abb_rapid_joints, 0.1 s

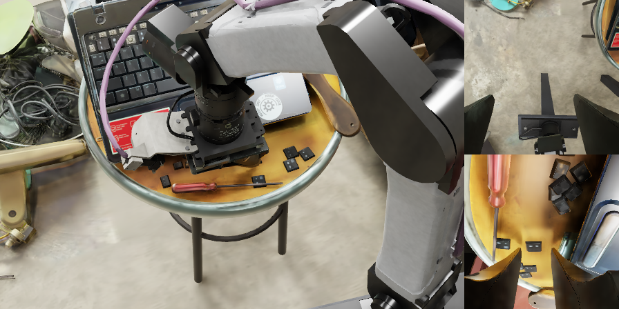R joints 31 103 61 -47 0 -64, 263 -107 22, 1 1 -100, 100 9 1, 31. L joints 12 86 110 -87 5 9, 277 280 317, 47 2 -88, 3 -100 0, 87. Camera -120 4 713, 48 -12 -87, -23 -97 0
T_ROB_R: MoveAbsJ [31.2,103.1,60.8,-47.0,0.0,-64.0], vmax, fine, tool0;
T_ROB_R: g_MoveTo 31.4;
T_ROB_L: MoveAbsJ [11.9,85.9,110.4,-86.7,4.7,9.1], vmax, fine, tool0;
T_ROB_L: g_MoveTo 87.0;

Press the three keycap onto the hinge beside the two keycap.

T_ROB_R: MoveAbsJ [31.2,102.3,61.4,-47.3,0.3,-64.0], vmax, fine, tool0;
T_ROB_R: g_MoveTo 31.3;
